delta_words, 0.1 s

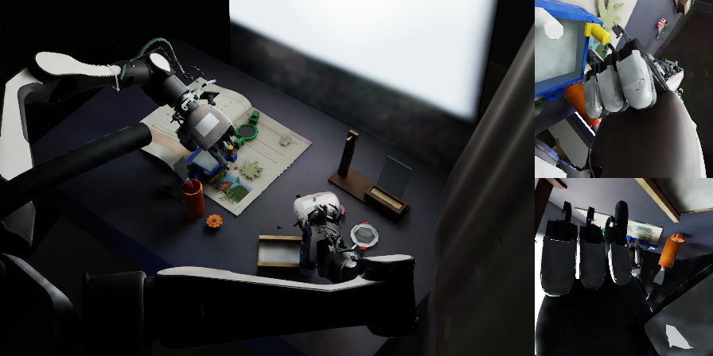R 94 1066 658, -37 93 2, -5 0 -100, 94, tips 16 130 75, 18 8 85, 9 71 10, 26 66 -2, 39 65 -17. L -136 1074 917, -20 94 -26, 83 3 -56, 77, tips 35 -115 79, 31 -9 84, 25 -66 19, 40 -65 2, 52 -63 -12. Camera 1119, 0 79 62, 100 0 0

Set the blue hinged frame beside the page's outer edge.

R right 3 down 2 near 1 tipaway 0 L right 21 up 19 near 4 tipaway 2 ccw 9 close 44
